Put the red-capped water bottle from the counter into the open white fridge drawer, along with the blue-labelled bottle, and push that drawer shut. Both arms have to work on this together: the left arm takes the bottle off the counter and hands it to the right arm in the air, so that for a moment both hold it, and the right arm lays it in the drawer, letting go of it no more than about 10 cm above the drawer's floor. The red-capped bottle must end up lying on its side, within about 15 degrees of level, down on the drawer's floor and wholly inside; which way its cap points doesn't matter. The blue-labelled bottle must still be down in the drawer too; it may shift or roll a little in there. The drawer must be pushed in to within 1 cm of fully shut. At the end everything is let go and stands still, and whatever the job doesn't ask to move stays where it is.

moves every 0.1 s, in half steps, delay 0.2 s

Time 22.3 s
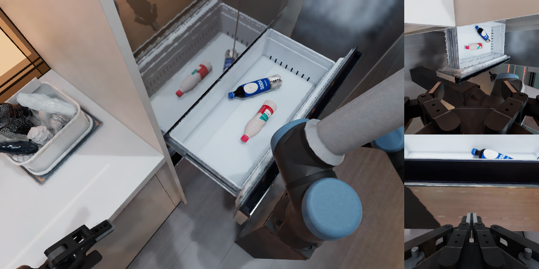C565 R606712351444571544562500579002 L456621256550565557542424549085

hold
R496500506
R489500509
R481500517
R472500520
R472500520
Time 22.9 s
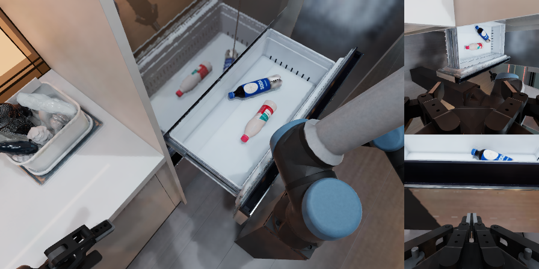C565 R605712352444571544561499579002 L456621256550565557542424549085

R475500518
R475500516
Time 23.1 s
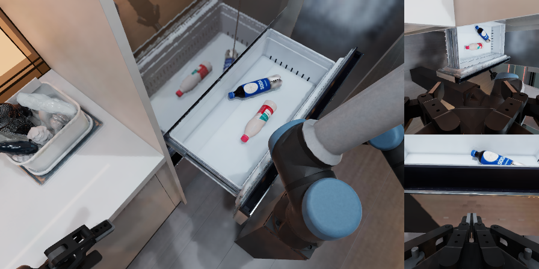C565 R603712354445571544561499579002 L456621256550565557542424549085

R473500518
R462500525
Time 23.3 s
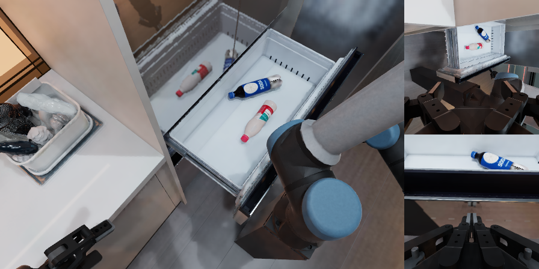C565 R601712356445571544561499579002 L456621256550565557542424549085

R454500533
R439500546
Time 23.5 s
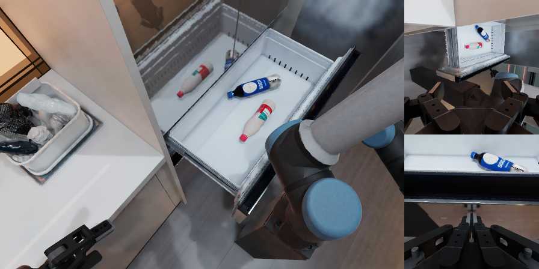C565 R599712358445571544561499579002 L456621256550565557542424549085

R428500553
R411500566
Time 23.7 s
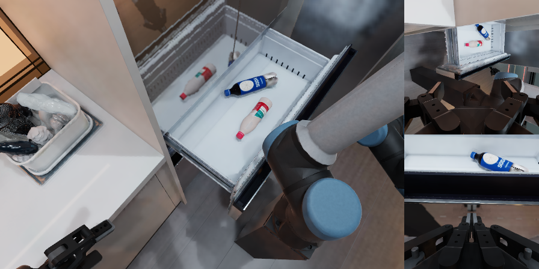C565 R595712361445571544561499579002 L456621256550565557542424549085

R403500571
R396500579
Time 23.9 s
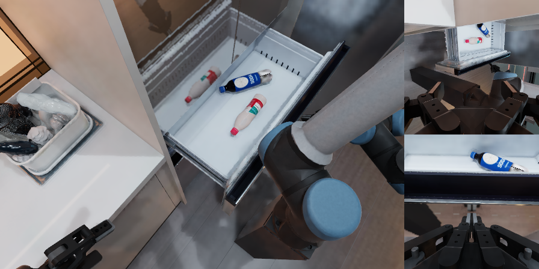C565 R588712366445571544561499579002 L456621256550565557542424549085

R394500579
R394500579
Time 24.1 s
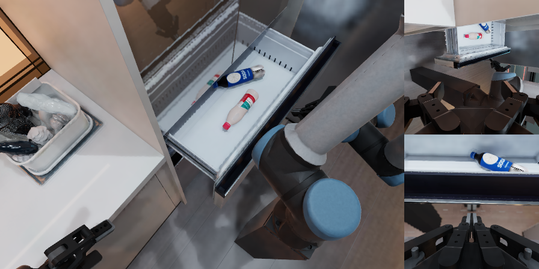C565 R580712373445571544561499579002 L456621256550565557542424549085

R396502579
R396502579
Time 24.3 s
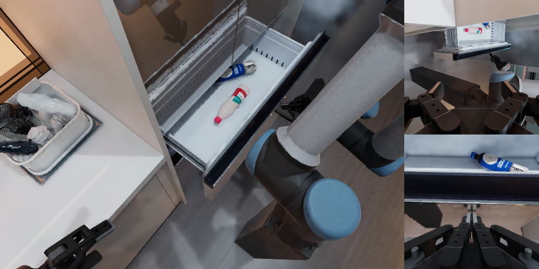C565 R573712379445571544561499579002 L456621256550565557542424549085

R396502581
R398500577
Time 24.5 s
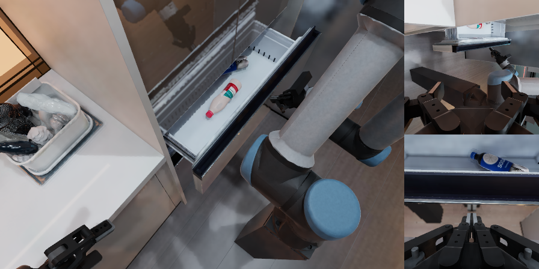C565 R561712388445571544561499579002 L456621256550565557542424549085

R402500575
R415500566
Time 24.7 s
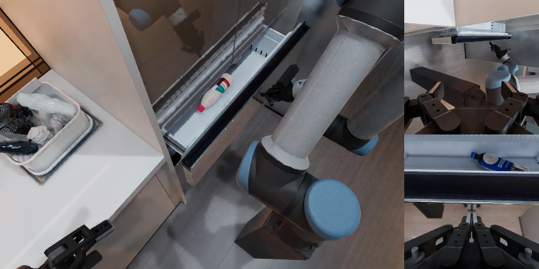C565 R552712395445571544561499579002 L456621256550565557542424549085

R423502561
R441502546
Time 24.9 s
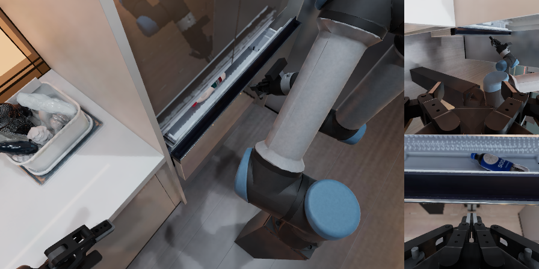C565 R544712402444571544561499579002 L456621256550565557542424549085

R451502539
R468500524
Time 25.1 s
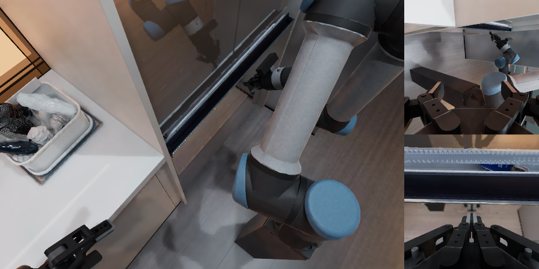C565 R537712407444571544561499579002 L456621256550565557542424549085

R477500518
R489502507
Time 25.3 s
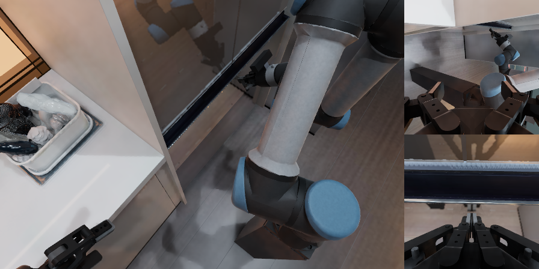C565 R533712410444571544561500579002 L456621256550565557542424549085

R496502504
hold
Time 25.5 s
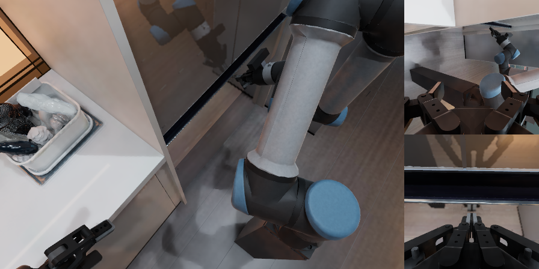C565 R531712411444571544561500579002 L456621256550565557542424549085

hold
hold
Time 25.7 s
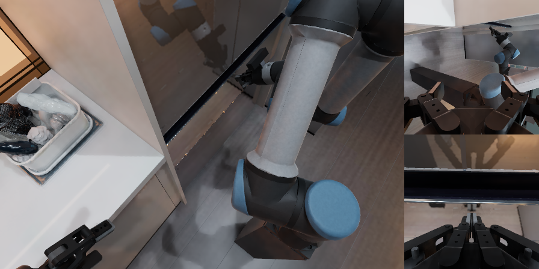C565 R531712412444571544561500579002 L456621256550565557542424549085

R498500504
R496500506
R489500509
R487500509
R487500509
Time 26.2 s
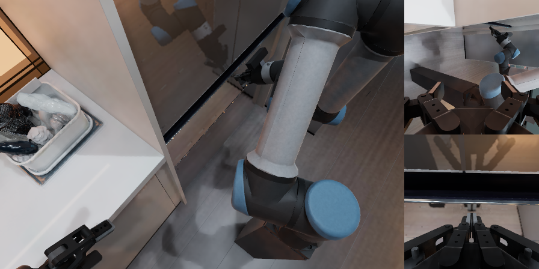C565 R530712412444571544561500579002 L456621256550565557542424549085

R489500507
R494500506
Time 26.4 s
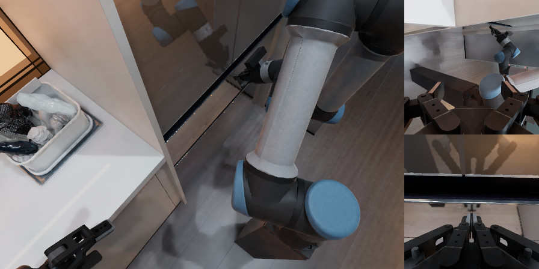C565 R529712413444571544561500579002 L456621256550565557542424549085

R496500502
R500502500
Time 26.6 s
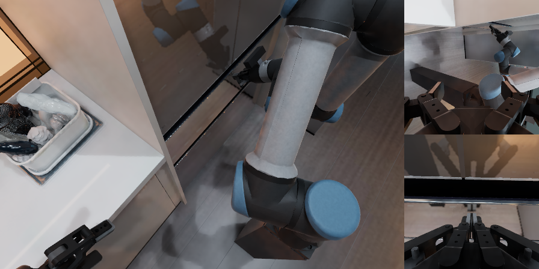C565 R529712414444571544561500579002 L456621256550565557542424549085

hold
R504498496500500500527
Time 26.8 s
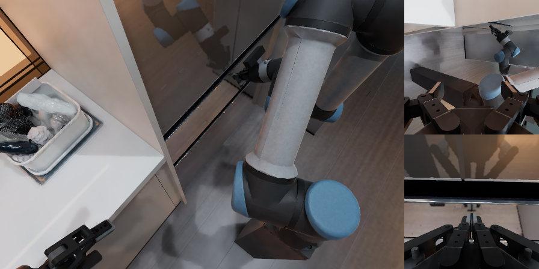C565 R528712414444571544561499579002 L456621256550565557542424549085

R509492493500500500527
R521484483500500500540
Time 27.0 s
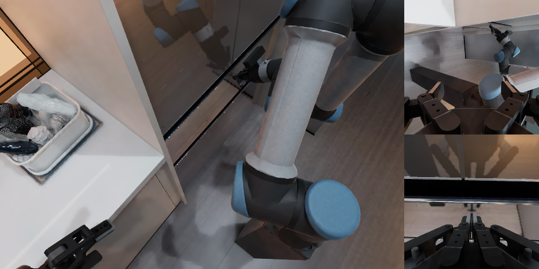C565 R528712414444571544561500579002 L456621256550565557542424549085

R532476476500500500540
R544468467500502500540
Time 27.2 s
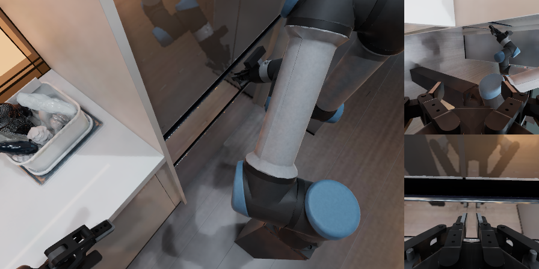C565 R529711413444571544561500579022 L456621256550565557542424549085

R549462463500502500540
R549464463500500500531
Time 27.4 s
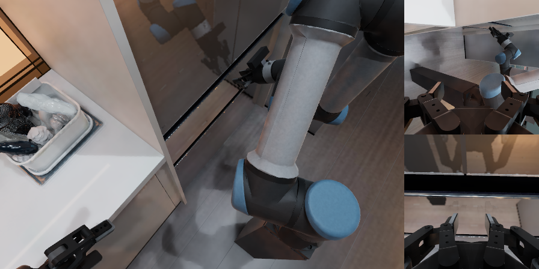C565 R532709411444571543561500579048 L456621256550565557542424549085

R544466467500500500518
R532476476500500500505
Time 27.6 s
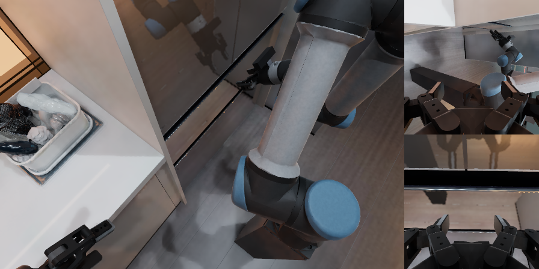C565 R536706407445571544562500579074 L456621256550565557542424549085

R521482483
R509492493
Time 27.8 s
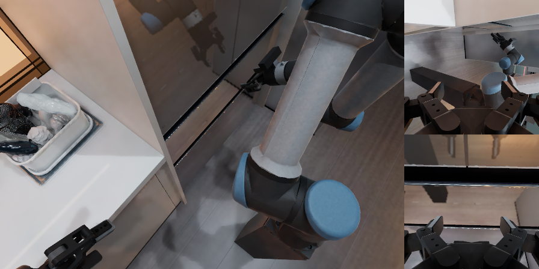C565 R540703405445571543561500579085 L456621256550565557542424549085

R504496496
hold
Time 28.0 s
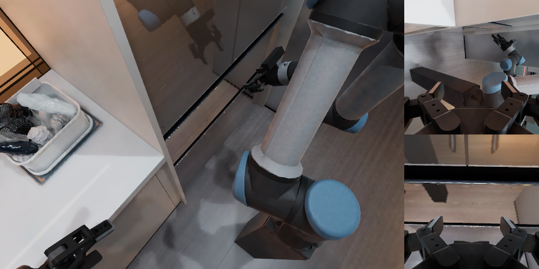C565 R542702403445571543561500579085 L456621256550565557542424549085

hold
hold
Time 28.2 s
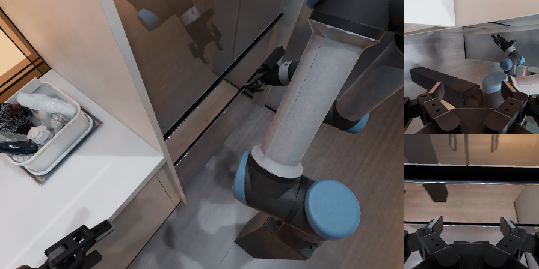C565 R542702403445571544561500579085 L456621256550565557542424549085

hold
hold
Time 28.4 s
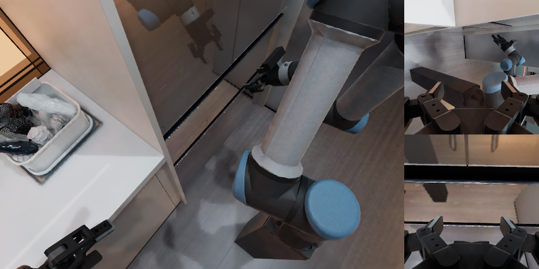C565 R542702403445571544562500579085 L456621256550565557542424549085

hold
hold
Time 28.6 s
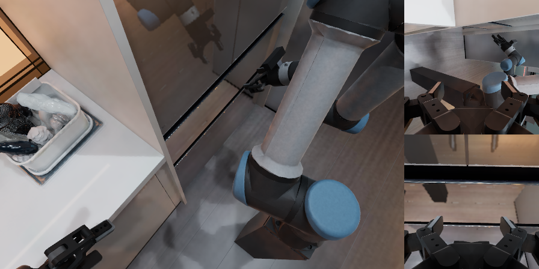C565 R542702403445571544562500579085 L456621256550565557542424549085

hold
hold
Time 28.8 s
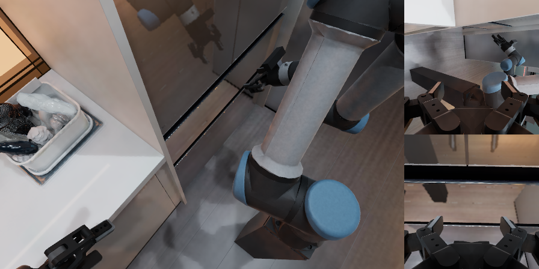C565 R542702403445571544562500579085 L456621256550565557542424549085

hold
hold
